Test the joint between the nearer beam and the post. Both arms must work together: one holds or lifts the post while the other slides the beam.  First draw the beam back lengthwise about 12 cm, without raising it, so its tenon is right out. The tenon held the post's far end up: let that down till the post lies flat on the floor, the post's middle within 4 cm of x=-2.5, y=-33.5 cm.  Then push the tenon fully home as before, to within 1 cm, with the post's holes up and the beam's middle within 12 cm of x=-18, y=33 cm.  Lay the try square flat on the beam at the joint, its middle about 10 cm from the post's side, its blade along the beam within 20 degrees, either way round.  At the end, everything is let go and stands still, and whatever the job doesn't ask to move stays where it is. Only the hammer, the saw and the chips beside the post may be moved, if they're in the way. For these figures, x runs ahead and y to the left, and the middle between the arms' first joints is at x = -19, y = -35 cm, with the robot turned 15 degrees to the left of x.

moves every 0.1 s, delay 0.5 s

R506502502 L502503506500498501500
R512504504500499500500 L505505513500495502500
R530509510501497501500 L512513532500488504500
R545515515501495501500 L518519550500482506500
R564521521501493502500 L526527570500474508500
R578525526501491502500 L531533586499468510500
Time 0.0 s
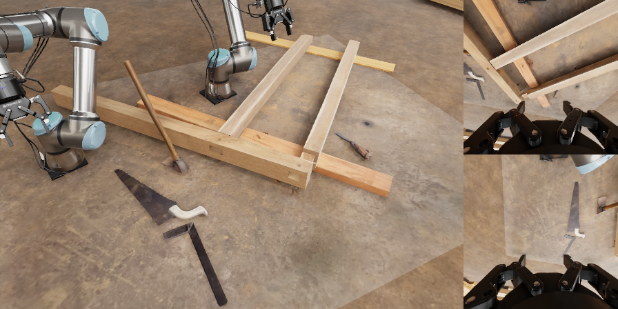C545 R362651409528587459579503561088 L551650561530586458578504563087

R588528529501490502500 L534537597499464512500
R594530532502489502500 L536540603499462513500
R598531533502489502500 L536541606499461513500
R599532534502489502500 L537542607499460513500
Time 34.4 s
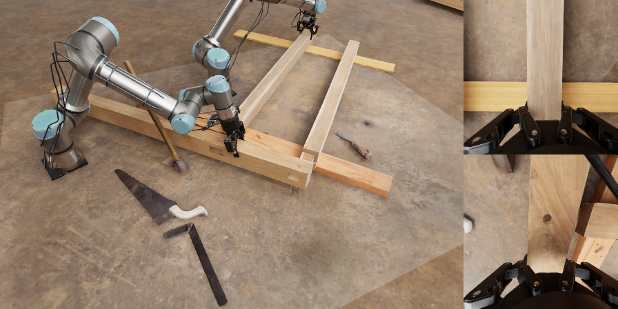C545 R508733483529594485537504593073 L623740757501600501411501545064

R502494500 L499500492
R502494500 L499500492
R502494500 L499500493
R502494500 L498501493
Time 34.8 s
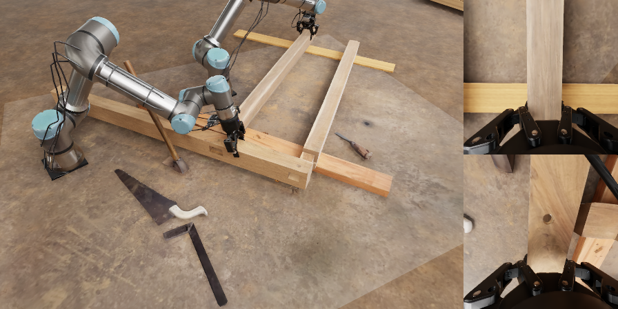C545 R508733483529594485537504593073 L622740756501600501411501545064

R502494500 L498501493
R502494500 L498501492
R502494500 L499501492
R502494500 L499501492
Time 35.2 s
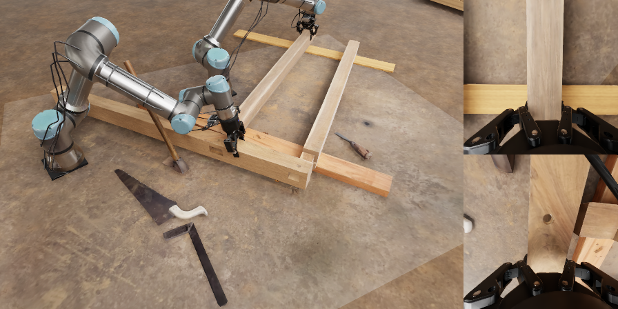C545 R508733483529594485537504593073 L622740755501600501411501545064

R502494500 L499501493
R502494500 L500501494
R502494500 L500501495
R502494500 L500501496
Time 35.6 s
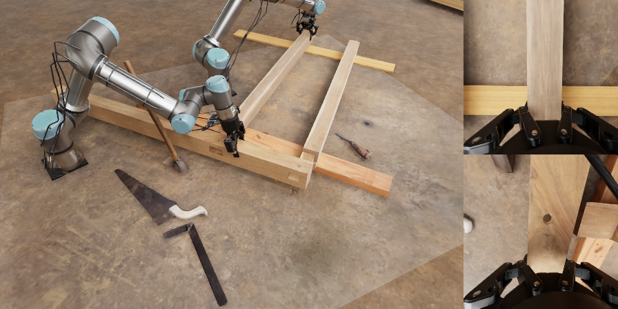C545 R508733483529594485537504593073 L621740754501600501411501545064

R502494500 L500501496
R502494500 L501501496
R502494500 L501501496
R502494500 L501501496
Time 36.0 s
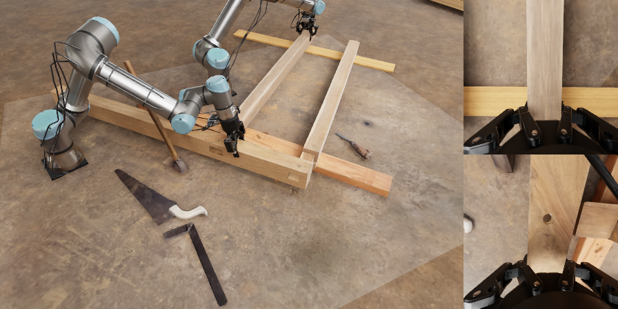C545 R508733483529594485537504593073 L621740753501600501411501545064

R502494500 L501501496
R502494500 L501501497
R502494500 L500501497
R502494500 L500501497
R502494500 L500501497
R503493500 L500501497
R503493500 L500501497
R504492500 L501501497
R504492500 L501501497
R505491499 L500501497
R504492499 L500501497
R504492499 L500501497
R503493500 L500501497
R503494500 L500501497
R503494500 L500501497
R503494500 L501501497
R503494500 L501501497
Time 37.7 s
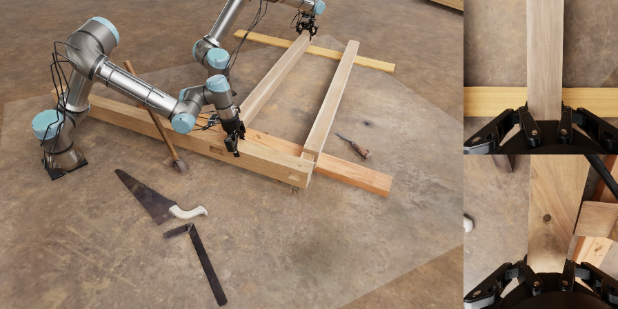C545 R508732483530594484537504593073 L621740753501600501411501545064

R503494500 L501501497
R503494500 L500501497
R503495500 L500501497
R502495500 L500501497
R502495500 L500501497
R502495500 L500501497
R502495500 L500501497
R502495500 L500501496
R502495500 L500501496
R502495500 L500501495
R502495500 L499501494
R503495500 L499501493
R503495500 L499501492
R502495500 L498501492
R502495500 L498501492
R502495500 L498501491
R502495500 L498501491
R502495500 L498501491
R502495500 L498501491
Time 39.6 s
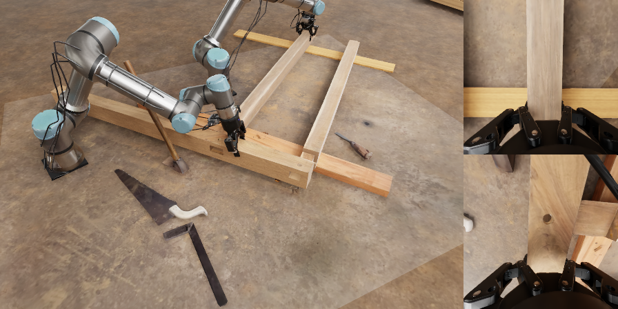C545 R509732483530594484537504593073 L621740752501600501411501545064

R502495500 L498501492
R502495500 L498501492
R502495500 L498501492
R503495500 L498501492
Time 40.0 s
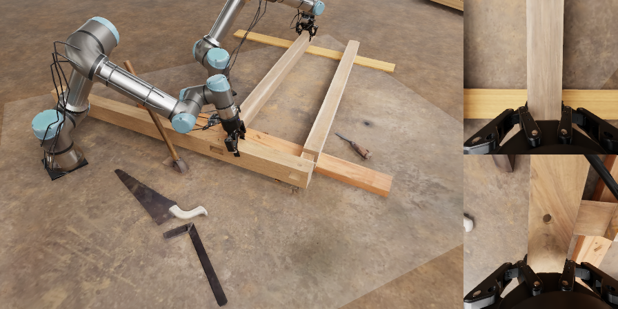C545 R509732483530594484537504593073 L620740751501600501411501545064

R503495500 L498501491
R502495500 L498501491
R502495500 L499501492
R502495500 L499501492
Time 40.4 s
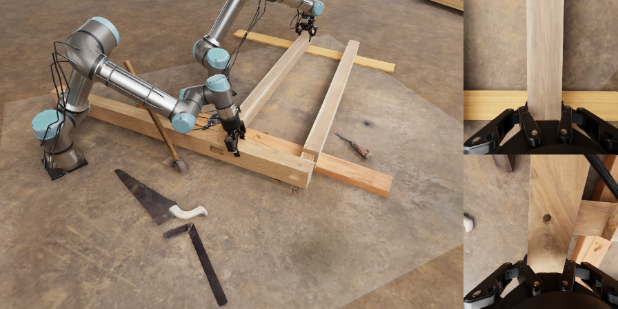C545 R509732483530594484537504593073 L619740750501600501411501545064

R502495500 L499501493
R502495500 L499501494
R502495500 L499501494
R502495500 L499501494
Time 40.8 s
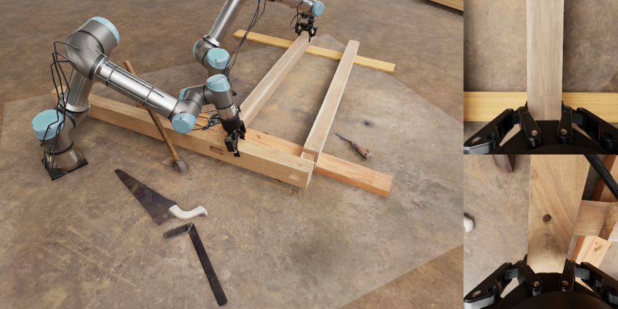C545 R509732483530594484537504593073 L619740749501600501411501545064

R502495500 L499501494
R503495500 L499501494
R502495500 L499501494
R502495500 L499501494
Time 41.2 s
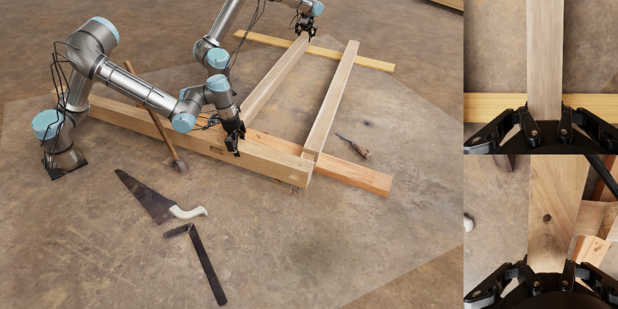C545 R509732483530594484537504593073 L618740748501600501411501545064

R502495500 L500501494
R502495500 L500501494
R502495500 L500501494
R503495500 L499501494
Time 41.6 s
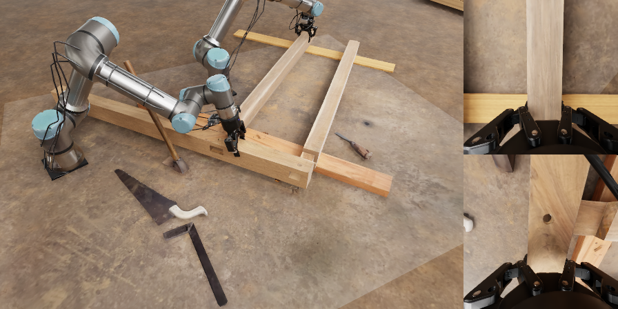C545 R509732483530594484537504593073 L618740747501600501411501545064

R503495500 L499502494
R503495500 L499502494
R503495500 L500502494
R503495500 L500502494
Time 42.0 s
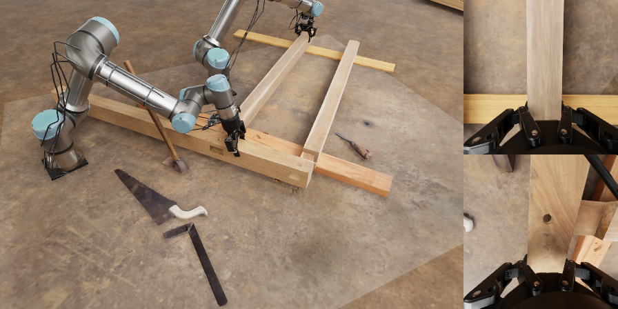C545 R509732483530594484537504593073 L618740747501600501411501545064

R503495501 L500502495
R503495501 L500502495
R503495501 L500502495
R503495501 L500502495
R503495501 L500502495
R503495501 L500502495
R503495501 L500502495
R503495501 L500502495
R503495501 L500502495
R503496501 L500502495
R502497501 L500502495
R502498501 L500502495
R502499501 L500502495
R502501501 L500502495
R501502502 L500502495
R501503502 L500502495
R501504502 L500502495
R500505502 L500502495
R500506502 L500502495
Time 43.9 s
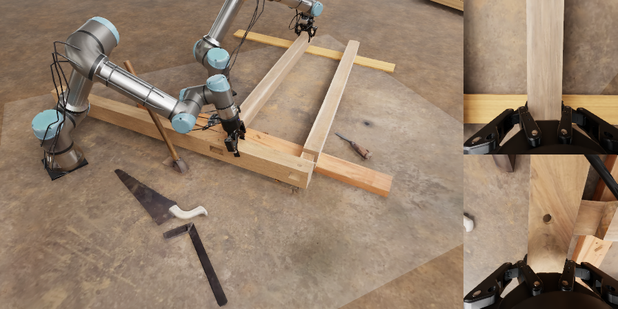C545 R509732483530594484537504593073 L618739747501600501411501545064

R500506503 L500502495
R499506503 L500502495
R499506502 L500502496
R499507503 L500502496
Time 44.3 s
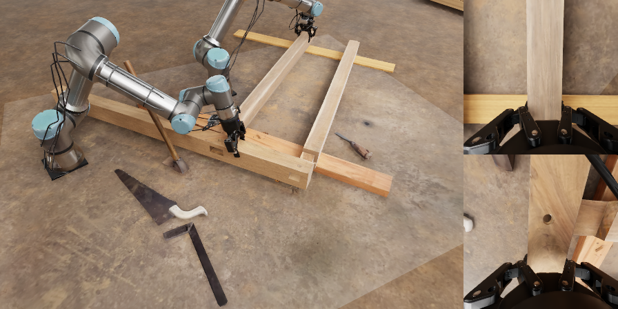C545 R509733483530594484538504593073 L618740747501600501411501545064

R498506503 L500502496
R498506503 L500503496
R499505502 L500503496
R499504502 L500503496
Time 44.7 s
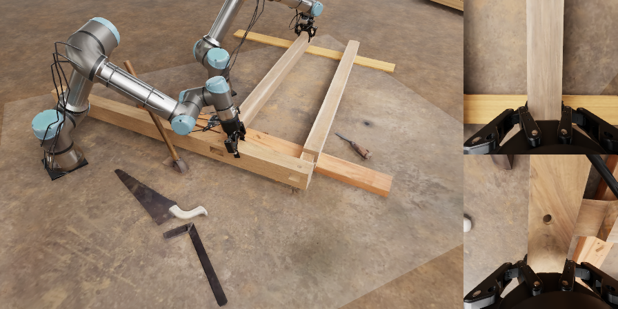C545 R509734483531594484538503593073 L618739747501600501411501545064

R499502502 L500503496
R499501502 L500503496
R500500502 L500503496
R500499502 L500503496
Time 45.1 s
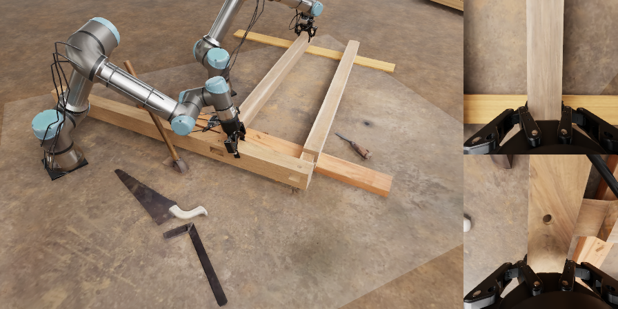C545 R509734483531594484538503593073 L618739747501600501411501545064

L500503496
L500502496
L500502496
L500502496
L500503496
L500503496
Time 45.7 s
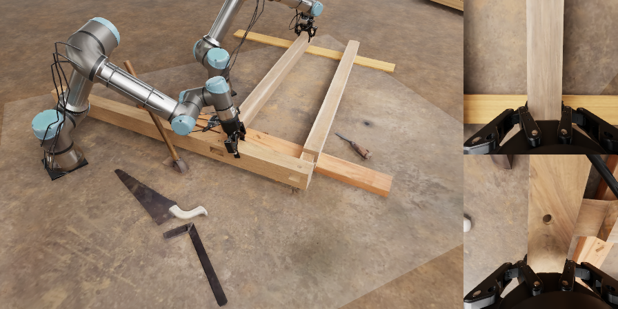C545 R509734483531594484538504593073 L618739747501600501411501545064

L500502496
L500502496
L500502496
L500502496
L500503496
L500502496
L500502496
L500502495
L500502495
L500503494
L499503493
L499503492
L498503491
L498503490
L497503490
L497502490
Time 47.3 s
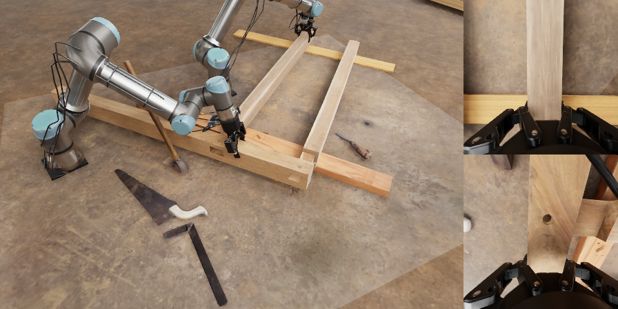C545 R509734483531594484538504593073 L618739747501600501411501545064

L497502490
L497502490
L498502490
L498502490
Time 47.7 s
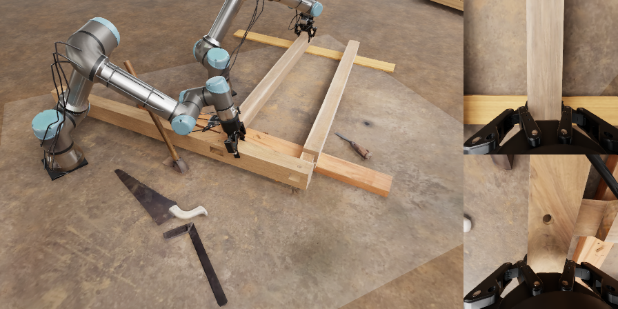C545 R509734483531594484538504593073 L617740746501600501411501545064

L498502490
L497502490
L497503490
L497503490
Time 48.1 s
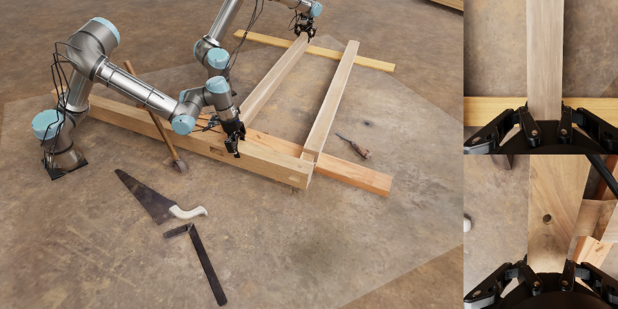C545 R509734483531594484537503593073 L617740745501600501411501545064

L497503490
L497503489
L497503489
L497503489
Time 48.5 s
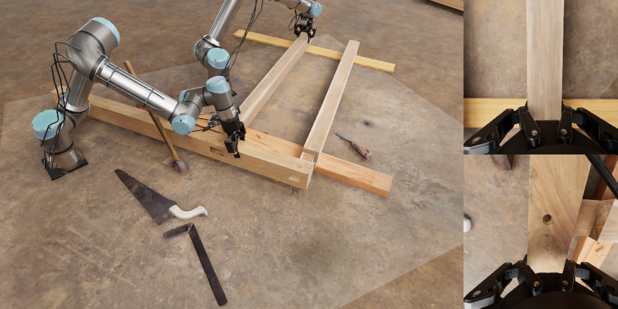C545 R509734483530594484537503593073 L616740743501600501411501545064

L500500500500500500490
hold
hold
L503500505
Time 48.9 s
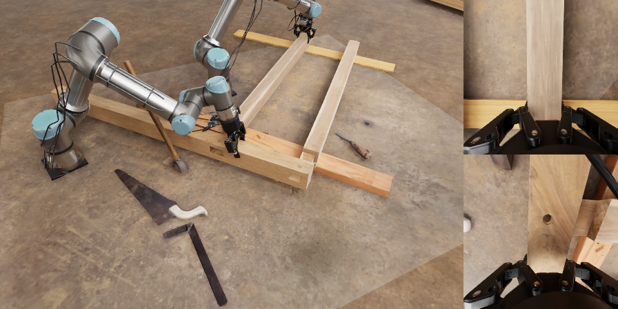C545 R509733483530594484537503593073 L616740742501600501411501545064

L503500505
L503500505
L502501504
L502501502
L501501501
L501501501
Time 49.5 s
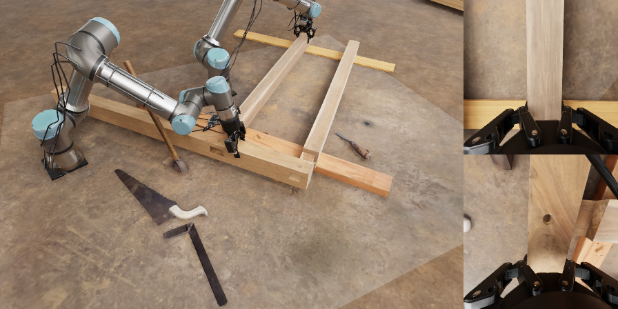C545 R509733483531594484537503593073 L616739743501600501411501545064

hold
hold
L501502501
L501502501
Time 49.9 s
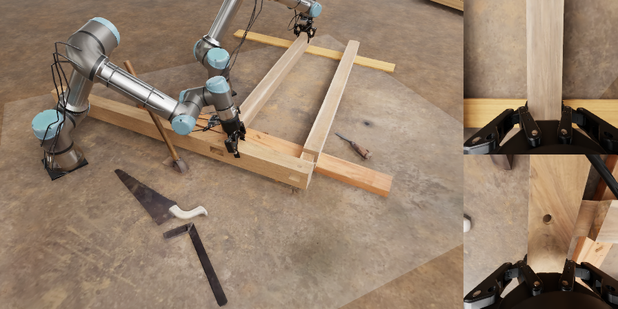C545 R509733483531594484537503593073 L616739744501600501411501545064

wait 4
L501501500
hold
L501501499
L500501498
L500501497
L500501496
L499501496
L499500495
L499501494
L499502493
L499502493
L499502493
L499502493
